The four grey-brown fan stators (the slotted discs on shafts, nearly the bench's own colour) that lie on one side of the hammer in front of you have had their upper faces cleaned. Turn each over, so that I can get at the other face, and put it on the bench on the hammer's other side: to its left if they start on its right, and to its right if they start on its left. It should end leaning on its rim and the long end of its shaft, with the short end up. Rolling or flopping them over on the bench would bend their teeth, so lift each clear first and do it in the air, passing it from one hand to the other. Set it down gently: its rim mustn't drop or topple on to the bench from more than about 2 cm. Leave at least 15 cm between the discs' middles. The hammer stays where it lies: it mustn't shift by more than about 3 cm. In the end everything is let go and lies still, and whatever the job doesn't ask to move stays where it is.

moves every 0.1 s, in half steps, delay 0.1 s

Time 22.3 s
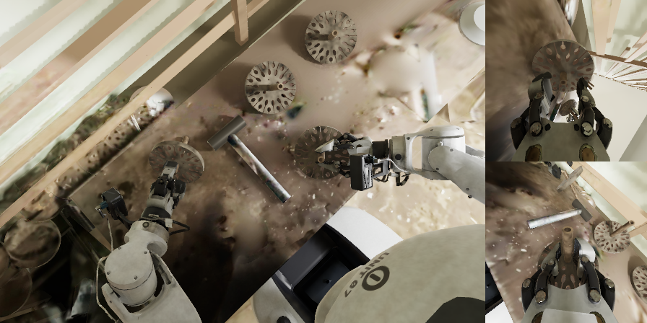C579 R527694287405530504492463592016e646650236 L449691280513554583507416554045e488665163

R500500500500500500486 L503472476503500499500
R497480501500500500486 L506472475504500500500
R497458501500500500486 L507472476504498500500
R489434503498502503490 L511470478507500500500
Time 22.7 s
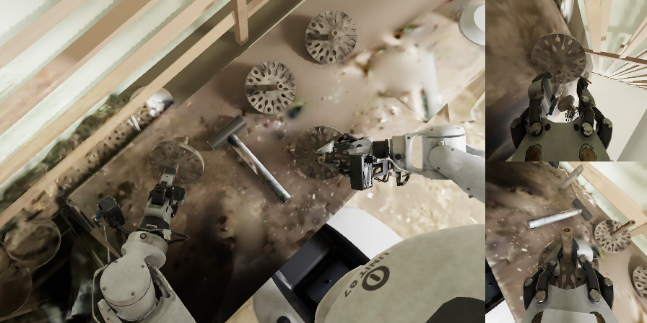C579 R528694286406534504491464593016e646650236 L450685276512552584507415552045e489665159

R477412507495502509490 L513470480507500500500
R471412508483502508490e497508517 L514472481509498501500
R467414512473504509490e494516529 L518470483512498500500
R458420512469504509490 L519472484513500498500
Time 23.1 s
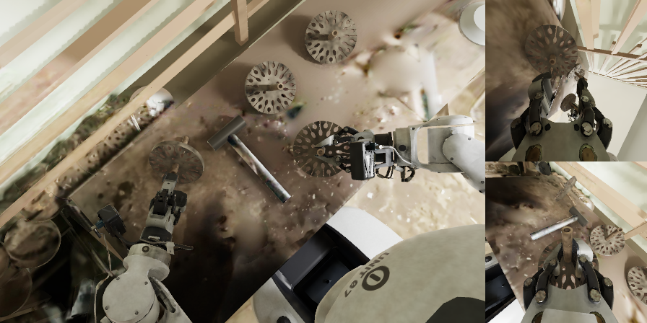C579 R524681288406533502494477597016e644652237 L453679273512546588506411546045e494666155

R451422512468504511490 L520472486513500498500
R444424515467504512490e470534552 L521472489513498498500
R442428514464504513490e470532564 L522472490515498498500
R439440512463502510490 L524472491515498498500
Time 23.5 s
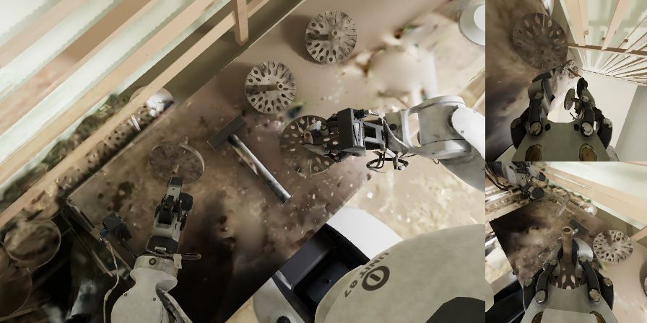C579 R513669291404529497500508600016e637659246 L458673270512536593505407535045e501666152

R437446515463504510490 L526474492515498498500
R436448517465504511490 L528474496515498498500
R435452514465504511490 L528478496514498497500
R441458513463504510490 L529476499515500498500
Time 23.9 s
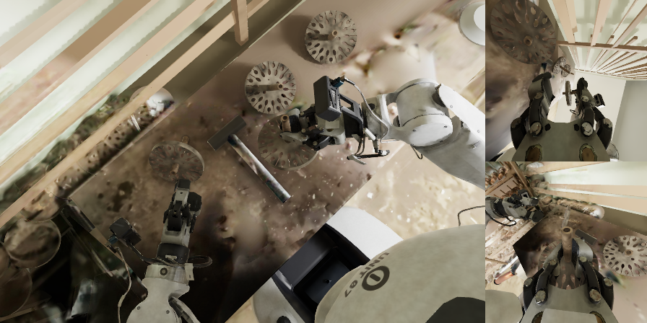C579 R503664294404526494503532595016e628665254 L463668270511527596503404526045e508666151

R446460512463504510490 L529476502514498499500
R451466512463504510490 L530478504514498499500
R454468510462504512490 L534478506515500498500
R460470508462504512490 L531482507514500497500
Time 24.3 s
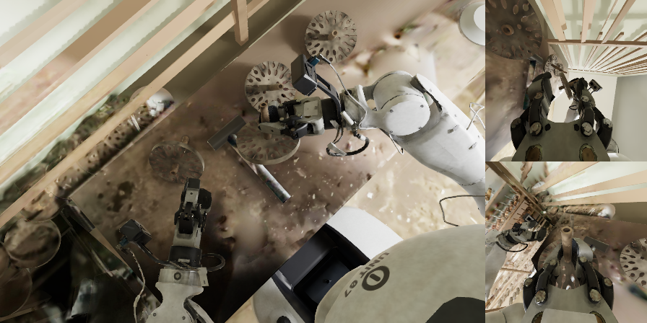C579 R494661297403521491505558581016e617669257 L468663271510516598502401516045e515665150

R463472508462504509490 L530482509513500498500
R467474508462504509490 L526484511513500498500e533496511
R470474507462506512490 L523486512513500498500e530496512
R474476505462506509490 L520492513509498496500
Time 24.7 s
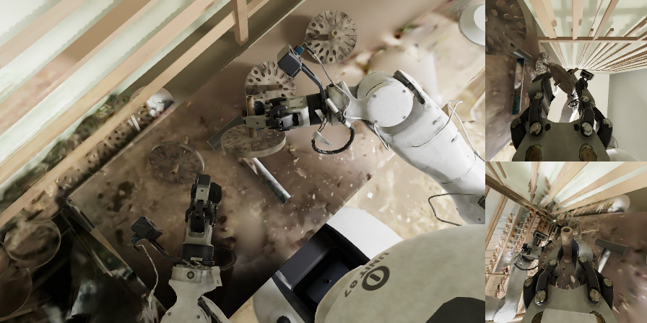C579 R487660298402515490506579561016e609671256 L473660273509506599501400506045e521664152

R477476507462504509490 L519494511508498498500
R479474508462504512490 L518494513507500500500
R479476508462506509490 L515496514
R478478505462506509490 L514494516503500499500
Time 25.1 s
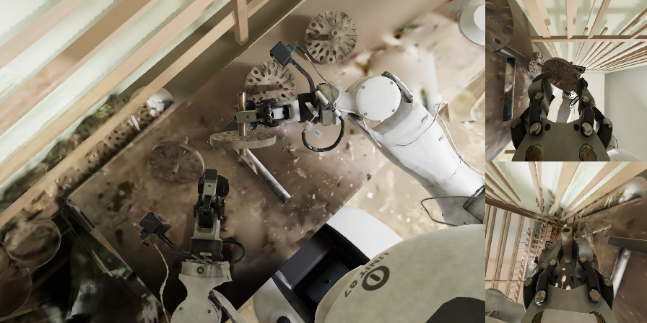C579 R483660300401510491506593536016e602672253 L476659276508502600500400502045e524664153

R478474505463506510490 L513492517505500499500
R487476506479504508490 L508494510
R489476507483502508490 L504498509
R487478506479504508490 L504496512
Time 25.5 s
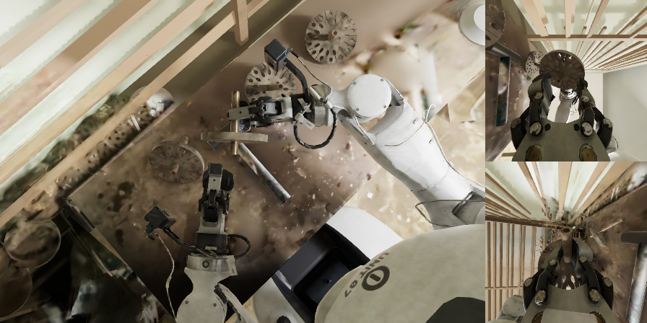C579 R481659301400506492505599516016e597673250 L477659278508500600500400500045e525664155

R486478503478504510490 L506496513
R486476503483502508490 L504496512
R488478504490500505490 L503498511
R488476504493500507490 L503496511
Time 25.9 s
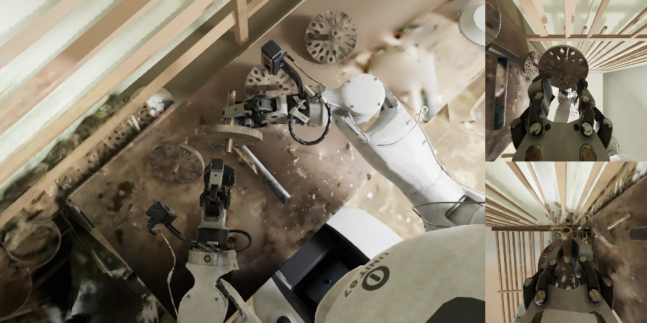C579 R478659301400504494504600503016e594673248 L478658281508500600500400500045e524664156

R489476503496502507490 L504498509
R493478503499500506490 L503498507
R496478500500500507490 L501498503e490502496
R498478499500500507490 L500496500e491502495
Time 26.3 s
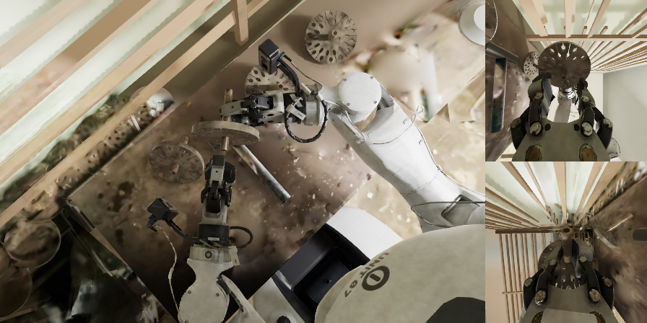C579 R477659302400503494503600501016e593673248 L478658282508500600499400500045e524665157

R498478499501500505490
R498478499
R498478499501498505490
R498482499
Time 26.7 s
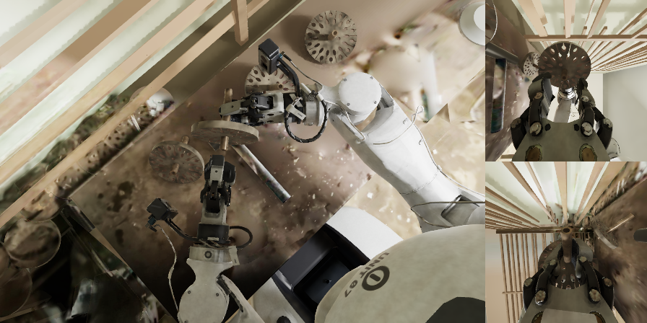C579 R477658302400502494502600501016e593673248 L478658282508500600500400500045e523665156

R500488500
R500494500
hold
hold
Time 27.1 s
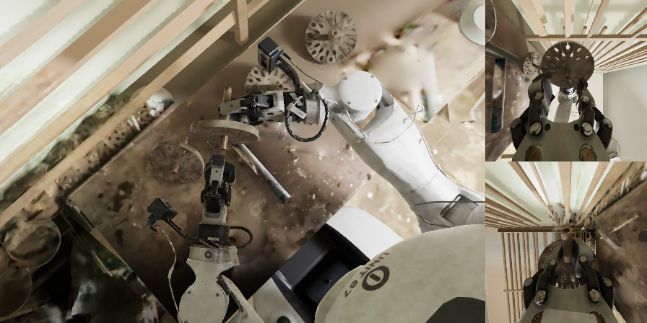C579 R477657302400501494501600502016e592673249 L478658282508500600500400500045e523665157

hold
L505498515502502501491
L509496527502502501491
L510496530503502499494
L508498526
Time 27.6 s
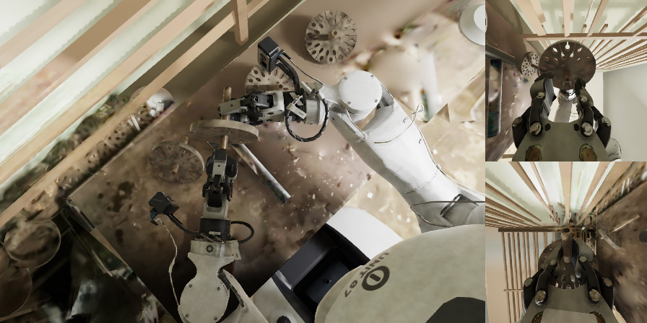C579 R477657302400501494501600502016e592673249 L480657285510498599500400498037e522665159

L506500520
L503498514
L503500511500500500489
L500502512500500500489e486504501
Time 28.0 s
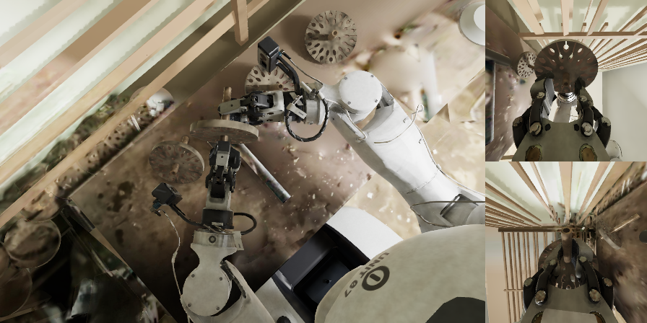C579 R477657302400501494501600502016e592673249 L481657289510498599500400498033e521666161

L502500513500500500494e486504501
L502502513
L500502512
L499502509
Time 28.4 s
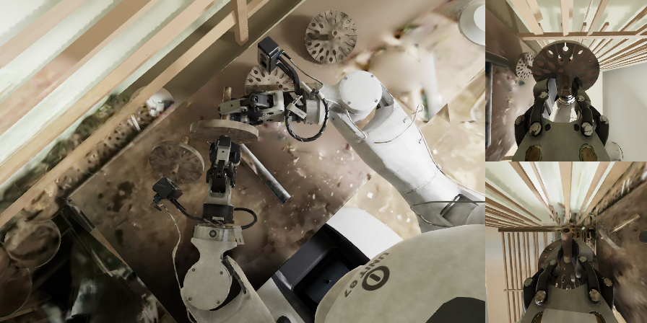C579 R477657302400501494501600502016e592673249 L481657291511498599500400498027e520666162

L500500504501498498473
L499502502501498498473
L500504500500500500485
L500504500500500500485
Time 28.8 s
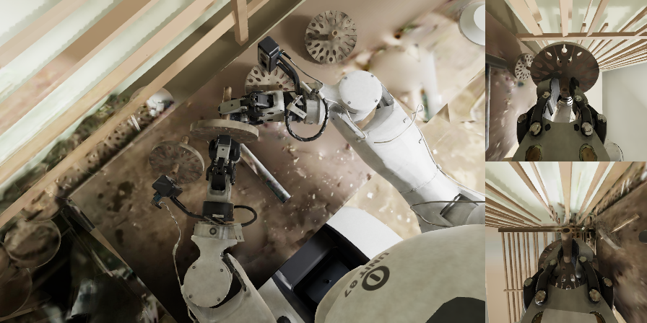C579 R477657302400501494501600502016e592673249 L481657291510497599500400497015e520666163

L500504500498500499485
L500504500
hold
hold
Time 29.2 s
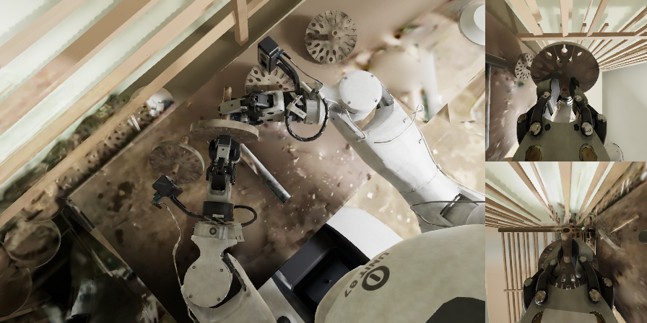C579 R477657302400501494501600502018e592673249 L481657291510498599500400498015e520666162

hold
R501498498500500500528
R501500498500500500528
R503500499500500500521
R503506499 L500490500
R523510505498502499524 L479490492
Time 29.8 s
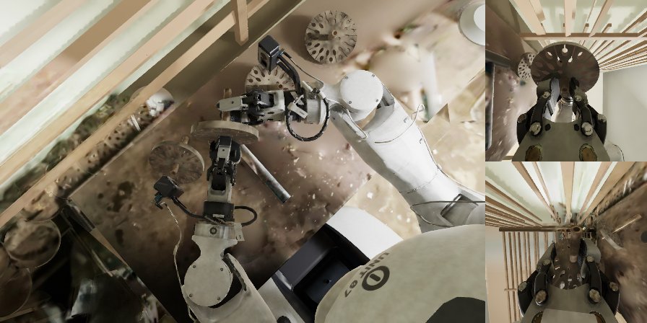C579 R477655302400500494500600502043e593673248 L481659291510499599499400499015e519666162

R544512508498500499524 L457494486
R560524520500502496515 L439498481
R568534527501502494500 L444492480
R568534527501502494500 L450492481
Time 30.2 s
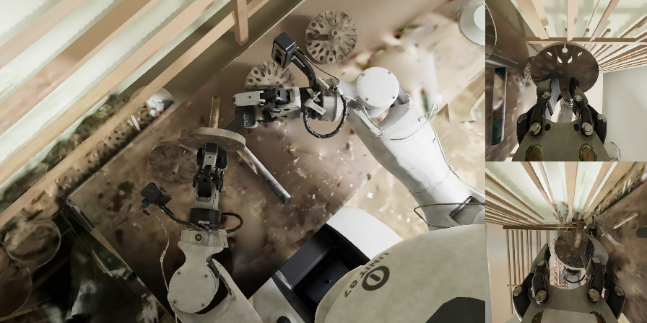C579 R487655304400498493497600502066e598673248 L472661287510500599499400500015e515667162

R566536533505504491500 L451494480
R567536536511504490500 L450496479502500504490
R565536535512502491500 L450496479
R564538537516502489500 L451496477501498503490
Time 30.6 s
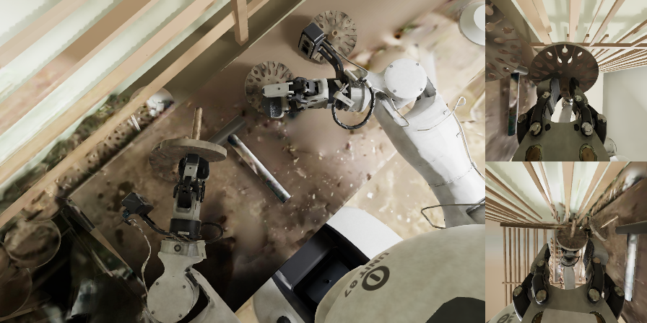C579 R500657310400500494499599510066e606672249 L463663283511501599500400501015e510667160

R565542540522504487500 L451496477499500502490
R564540541522504487500 L453498478497500501490
R564544541522504487500 L451498477496500502490
R564542544524504487500 L452500475496500502490
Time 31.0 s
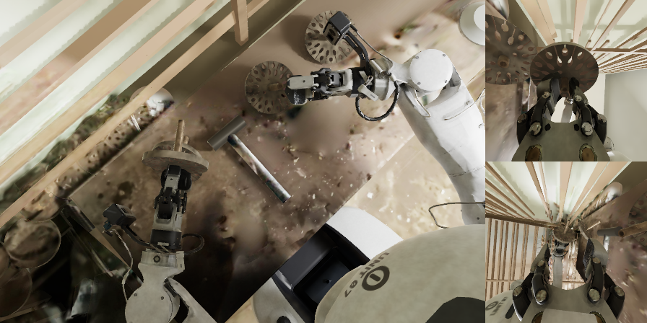C579 R512661317400505495503596528066e613670252 L454666277511506599500400506015e504667159

R563542543523504486500 L451500477496500502490
R562542545523504489500 L451502477495500504490
R563544546524504487500 L449502476493500503490
R558542543522506487500 L454502476493500503490
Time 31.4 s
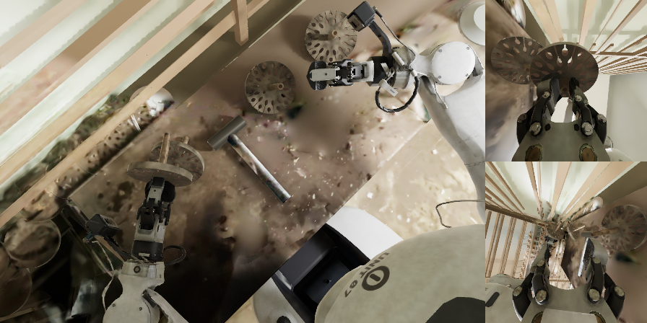C579 R524666325401511499509587548066e620668255 L444671271512513598501401513015e497666156

R558540543526506488500 L448506473491500504490
R561544546530504485500 L443510470489500503490
R546536535519504488500e529486513 L454502479493500503490
R543534533521504489500e525488508 L459502482492500502490
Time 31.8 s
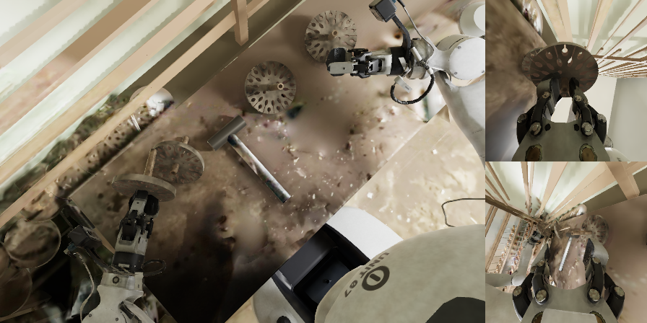C579 R532670332401515503514577562066e624667257 L436675266512521597502402521015e491665154

R548538536532504487500 L457510478489502503490
R551538543534506486500 L449514476485500505490
R546534540534506486500 L453512478485500505490
R541534537534506486500 L462508482486502503490
